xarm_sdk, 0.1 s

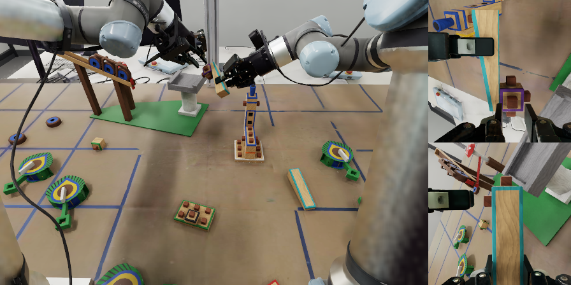R 619 -41 224, 5 85 -53, 39 -50 -77, 32. L 666 26 272, 39 -49 -78, 4 85 -52, 27. Camera -67 -31 587, 74 2 -67, 2 -100 -1
right.set_servo_cartesian([618.8, -41.4, 223.9, -124.2, -21.0, 10.1])
right.set_gripper_position(310)
left.set_servo_cartesian([665.5, 25.6, 272.2, -146.3, 20.8, -169.4])
left.set_gripper_position(261)

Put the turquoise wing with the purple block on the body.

right.set_servo_cartesian([618.9, -41.4, 223.9, -124.2, -21.0, 10.1])
right.set_gripper_position(4)
left.set_servo_cartesian([653.0, 25.4, 271.7, -147.4, 19.6, -169.9])
left.set_gripper_position(259)
